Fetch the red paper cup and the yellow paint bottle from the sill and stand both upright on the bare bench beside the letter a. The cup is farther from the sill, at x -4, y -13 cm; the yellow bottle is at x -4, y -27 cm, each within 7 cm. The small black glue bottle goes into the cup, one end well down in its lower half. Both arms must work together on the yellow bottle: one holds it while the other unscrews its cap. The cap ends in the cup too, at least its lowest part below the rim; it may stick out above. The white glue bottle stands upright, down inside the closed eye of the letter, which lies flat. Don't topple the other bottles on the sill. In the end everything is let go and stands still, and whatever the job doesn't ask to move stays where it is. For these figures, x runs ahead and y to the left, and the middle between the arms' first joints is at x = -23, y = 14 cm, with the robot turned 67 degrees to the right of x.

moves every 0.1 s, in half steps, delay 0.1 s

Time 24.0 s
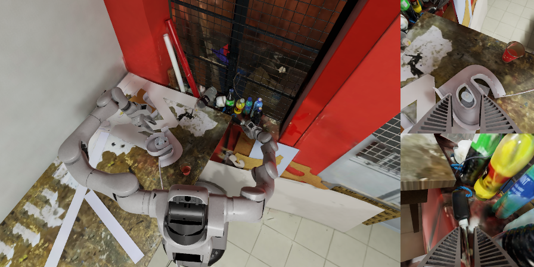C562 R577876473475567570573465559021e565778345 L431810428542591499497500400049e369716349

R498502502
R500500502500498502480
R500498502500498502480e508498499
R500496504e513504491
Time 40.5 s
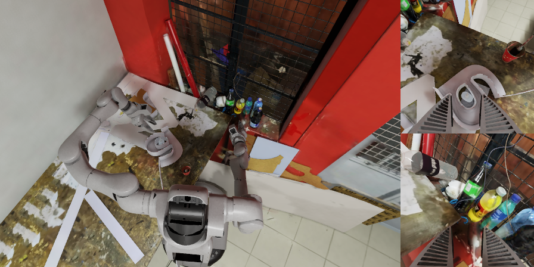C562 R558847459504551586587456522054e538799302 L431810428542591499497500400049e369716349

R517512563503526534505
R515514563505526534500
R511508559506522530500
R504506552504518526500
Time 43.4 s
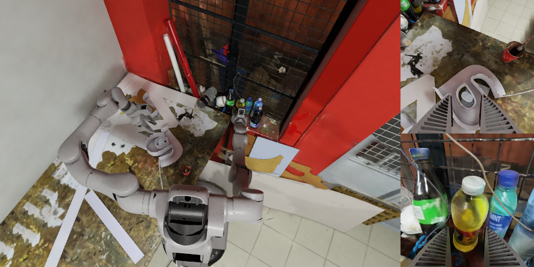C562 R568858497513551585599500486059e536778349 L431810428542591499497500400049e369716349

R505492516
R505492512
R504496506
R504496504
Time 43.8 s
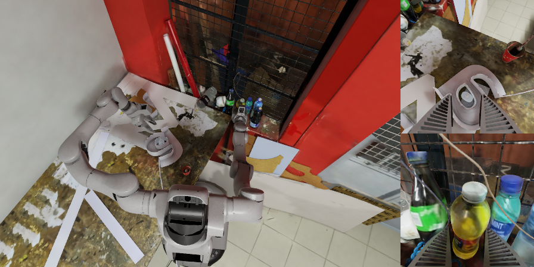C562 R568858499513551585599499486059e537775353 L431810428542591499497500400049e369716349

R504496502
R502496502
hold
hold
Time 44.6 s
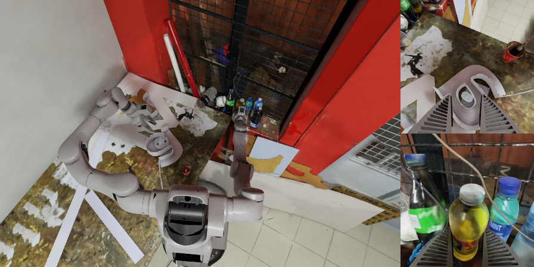C562 R569857500513551585599500485053e537775353 L431810428542591499497500400049e369716349

R498500500500500500460
R502498498500500494490
R504494496499500486490
R497496490497498488490
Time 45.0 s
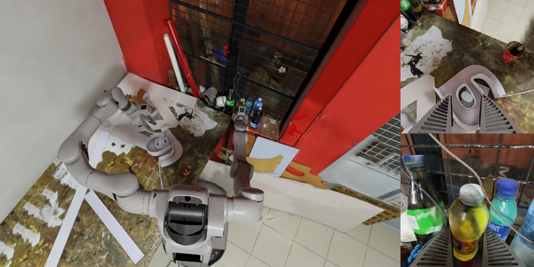C562 R570856499515550585599496485053e537776351 L431810428542591499497500400049e369716349

R493498487
R488498475
R479498464
R480496453
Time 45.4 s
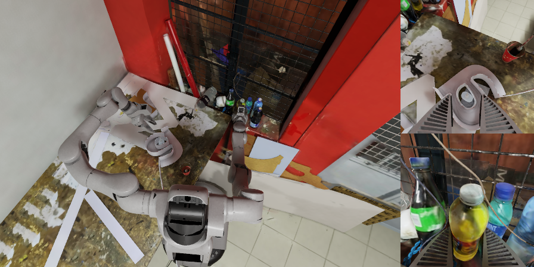C562 R569855496516550585599494485053e535780346 L431810428542591499497500400049e369716349

R482492449
R490476451e497542436
R496462454e503536440
R506446453
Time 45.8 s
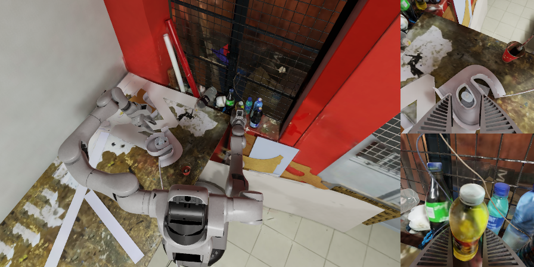C562 R566850488515550585599494486053e532788334 L431810428542591499497500400049e369716349

R494436452
R482430451
R478428448
R483460467
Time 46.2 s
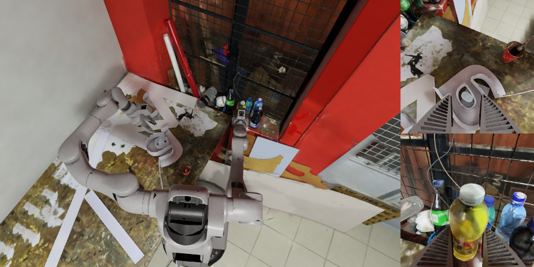C562 R565835479516550585599494485053e531792326 L431810428542591499497500400049e369716349

R493490487
R498504496
hold
hold
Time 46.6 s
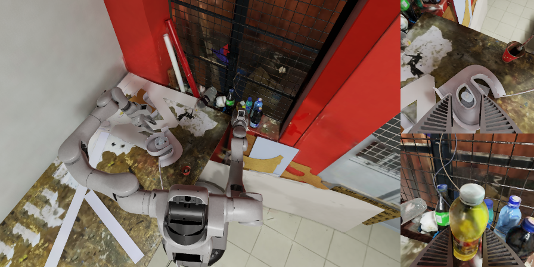C562 R564832476516550585599494485053e530793323 L431810428542591499497500400049e369716349

hold
hold
hold
hold
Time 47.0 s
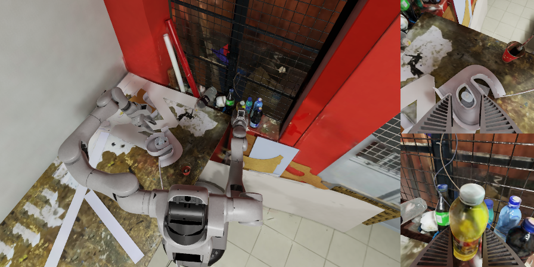C562 R564832476516550585599494485053e530793323 L431810428542591499497500400049e369716349

R491500493500500500505 L508498497504508502500
R485500485500498500500 L516496497506514504500
R474498470500494500500 L530494496511522507500
R465500459498490500500 L542492495513530507500
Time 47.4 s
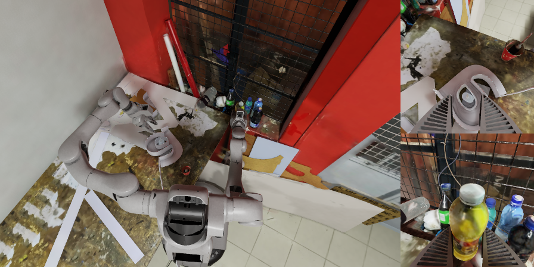C562 R561832474514550585599494487053e529794320 L433810428541591499491503400049e370716350

R460502451498490498500 L548492492513534507500
R458502447498490498500 L545492490513534509500e512484519
R456504447498488500500e512514447 L545492490513536509500e514480521
R458504447498488498500e514514449 L546480504517536507500
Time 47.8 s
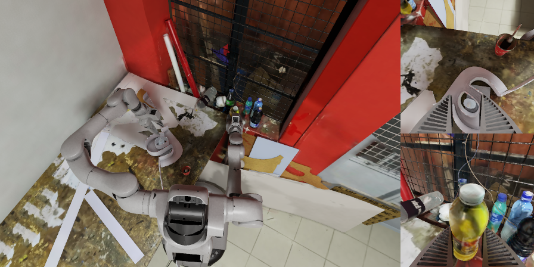C562 R551832463507551585600493496053e529797310 L442809425534594498466510407049e372714354

R452504448498488500500 L548486500515534507500
R450504448498488500500 L547494490513534507500
R450506450496488500500 L547494488511536507500
R452506450496488500500 L545494490511536509500e526474528
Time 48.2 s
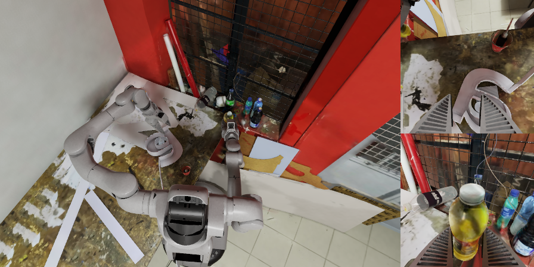C562 R542832454501552585600493504053e531799301 L450808425530595499447516417049e375713357

R452506450498488498500 L546488496513536509500
R452508450498488498500 L550484500513536507500
R454508450498490498500 L548496492511536507500
R454508452498490498500 L546498492509536509500
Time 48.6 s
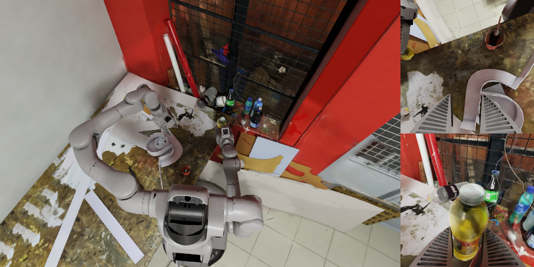C562 R529834443493554584599492514053e532799291 L460807423523597500425518436049e381709364

R452510452498488500500 L543500488507536509500e541468531
R452510452498488500500 L544494494509536507500
R450508454498488498500 L546490500511536507500
R450506456498488498500 L546498494509536507500
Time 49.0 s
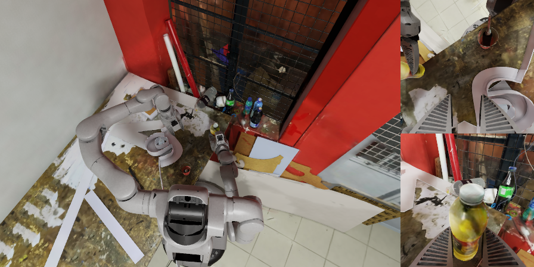C562 R520835435486555582597493521053e533799284 L468807421518598499412516455049e388705369

R452510454498488498500 L543504488507536509500e552468528
R452514454498488498500 L541506487507536509500e558462527
R450514456498488500500 L550492496509536507500
R450512458500490500500 L546500494507536507500
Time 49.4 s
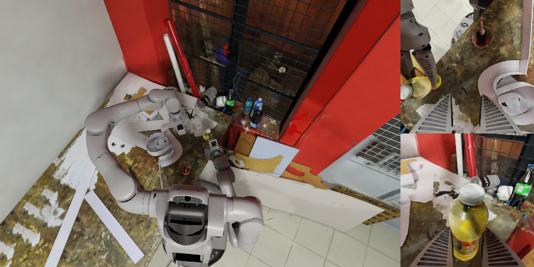C562 R508838424479557579595493531053e535797276 L478808418511599500402511482049e399700375

R450514458500490498500 L541508489503536508500
R459516461500492498500 L537510487503534508500e566470517
R478510478 L525508492502522506500e553462508
R483510483 L526494498504520504500
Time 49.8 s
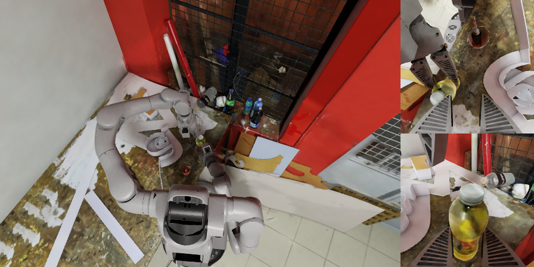C562 R499841417474558578593493536053e535796270 L483811415506600499400506501049e409698379

R481512484 L525502492502520504500
R478514482 L521508492500520504500e548478504
R485510487 L518508495500516504500e548470500
R491510493 L522496498502514502500
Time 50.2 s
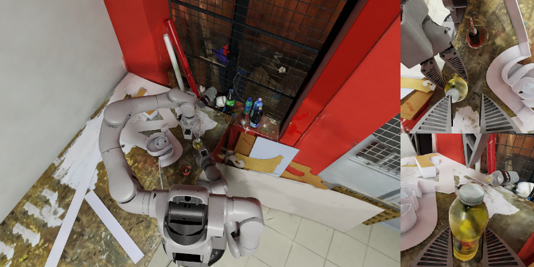C562 R494844413474558578593492536053e534795266 L488812414503600500401503515049e418694380

R496508496 L520498494500514502500
R498506498 L514504495500512502500e538478497
R498504498 L512506495500510502500e540472495
R500504500 L514496499502510502500
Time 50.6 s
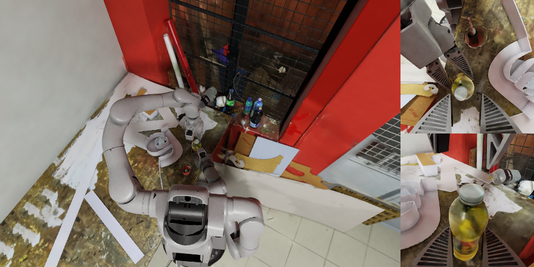C562 R493845412474558578593492536053e534794265 L490813413502600499403502522049e424691380

R500504500 L514498497502510502500
R500504500 L510502495500510502500
R498504500 L506502498500506502500e530482494
L504502500e524482494
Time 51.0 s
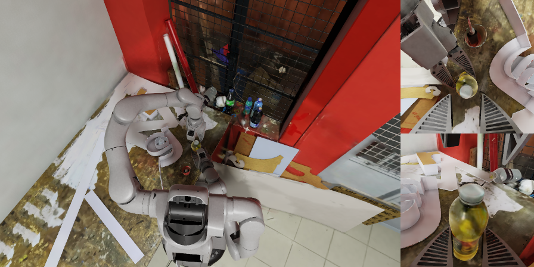C562 R493847412474558578593492536053e533794265 L492814412500600500404500528049e429688379

L506492502
R502498502 L504496500
R502498502 L504498498
L504498498
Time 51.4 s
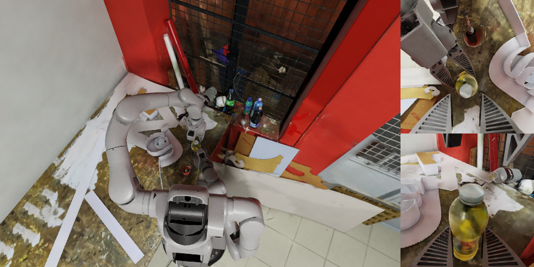C562 R493847412475558578593492536053e533794265 L492813412500600500404500529049e431687378

hold
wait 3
L500508500
L500518502
L496532504500500500493
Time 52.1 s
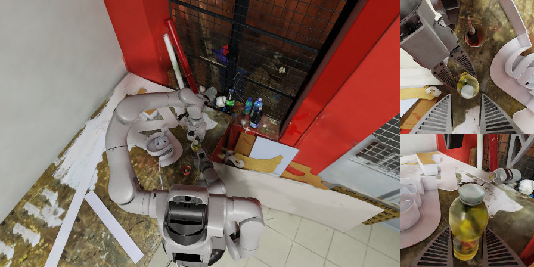C562 R493847412475557578593492536053e533794265 L493814412500600500404501529049e431687379

L495544506502500502493
L495546506e513518507
L496542504
L496530506
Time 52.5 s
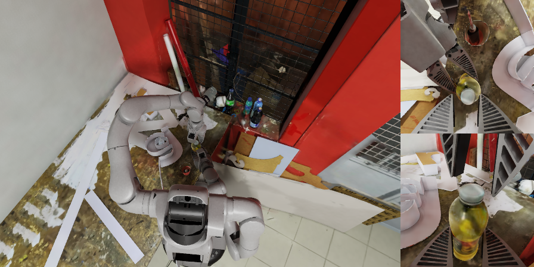C562 R493847412475557578593492536053e533794265 L493821412500600500404500529042e432690380

L494524504
L495516506
L495512506
L496508506500500500460
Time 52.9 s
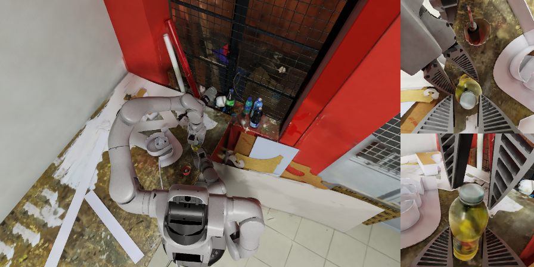C562 R493847412475557578593492536053e533794265 L493824412500600500404500529042e433692380

L496506506500500500460
L498504502500500500473
L498502502502500500473
L498502502502500500473
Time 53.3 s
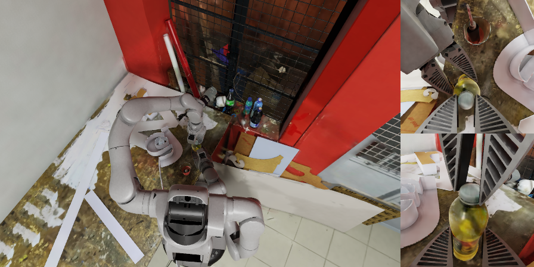C562 R493847412475558578593491536053e533794265 L492825412500600499404501529028e433693381

L498502502502482500490
L498502502500466502490
R498496500 L498500504500460502490
R498496500 L498500504502458500490
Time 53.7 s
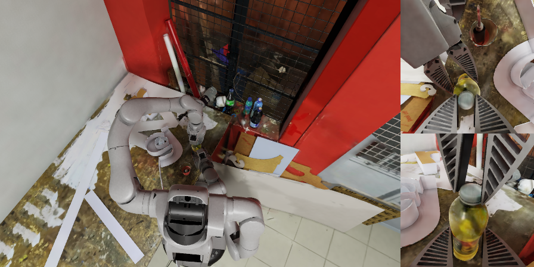C562 R493847412475558578593491536053e533794264 L492825412500600500401500511028e432692381

L498500504502458500490
R498496502 L498500504500458500490
R498496500 L496500504500458500490
R498496500 L496500502502458500490e502486496
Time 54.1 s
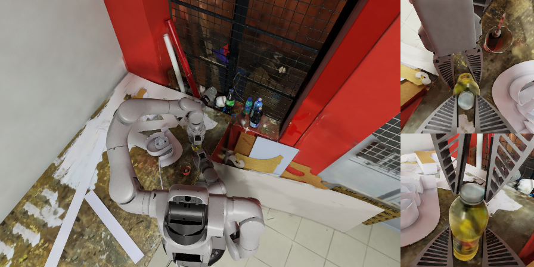C562 R493847412475558578593492536053e533794264 L493825412500600499401500485028e431691380

R498496502 L496500502502458500490e505486494
R500496502 L498498504502460502490
R500496502 L498500504500460502490
L500500502500460500490
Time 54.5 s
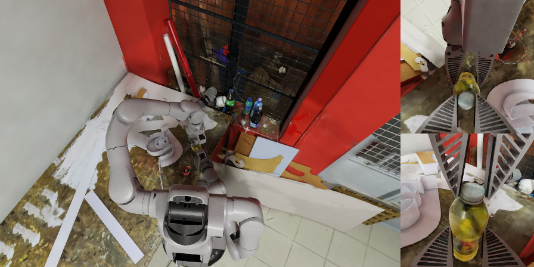C562 R493847412475558578593492536053e533794264 L492825413500600500410500457028e431689379

L498502502502460500490
L498502500502460500490
L498502500500460500490
L498504500500458500490
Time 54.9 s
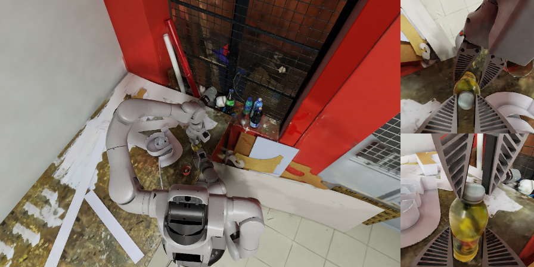C562 R493847412475557578593492536053e533794264 L492825413500600500426500433028e431689379

L498504498500458500490
L498504498500460502490
L498502498500460502490
L498502498500460500490
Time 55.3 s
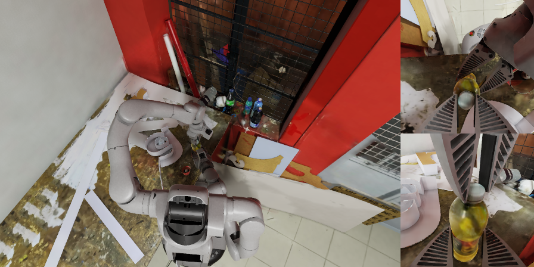C562 R493846412475557578593492536053e533794264 L492825413500600501449500414028e432691380

L498500498500460500490e493524509
L498500498498460500490
L496502496498458500490
L496502496498458500490
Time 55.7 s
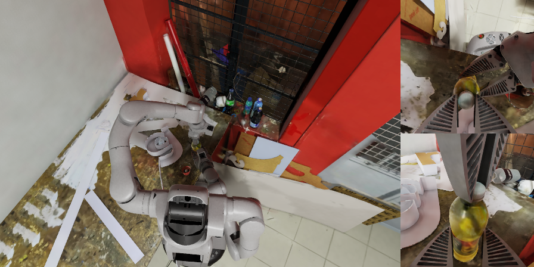C562 R493846412475557578593492536053e533794264 L493824413500600501476501403028e431695381

L496502496498460500490
L496502496498460502490
L496504494498460502490e510512503
R500506496 L496506494498460500490e520486496
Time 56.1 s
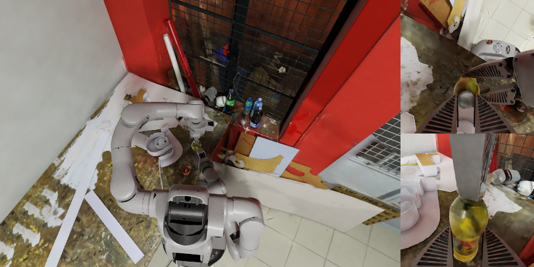C562 R493846412475557578593492536053e533794264 L493823413500600500506500400028e431700383

L496496500500476500490
R502498504 L498488504502494500490
L500480500e513464489
L500472500e517452485
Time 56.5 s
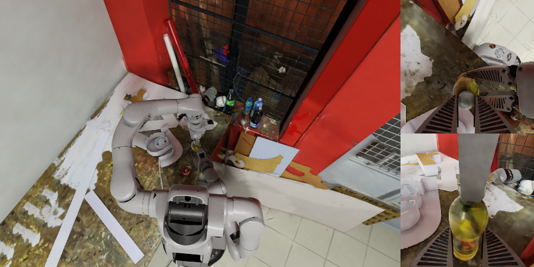C562 R492846412474557578593492536053e533794264 L492823413500600500520500402028e433698382

R504502500 L504474504
R504502500 L504488500
R504502500 L502500494
L501502492
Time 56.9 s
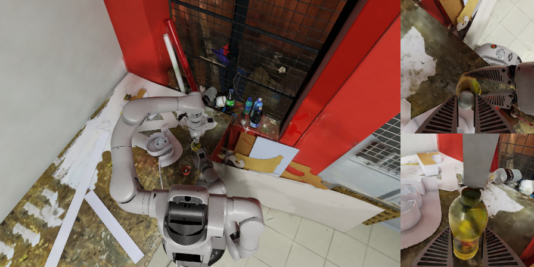C562 R492846412474557578593492536053e533794264 L492819414500600501520501402028e434692381

L502500494
L502500494
L500500496
hold
hold
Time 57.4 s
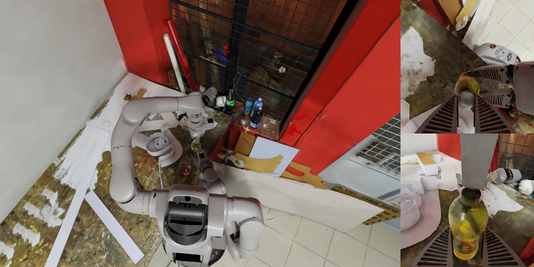C562 R493846412475557578593492536053e533794264 L492820413500600501519501402028e434692380

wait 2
R500504500 L497496492498508500490
R500508500 L493490487498514500490
R500510500 L487482485502526500490
R500510500 L482478477504536500490e488440475
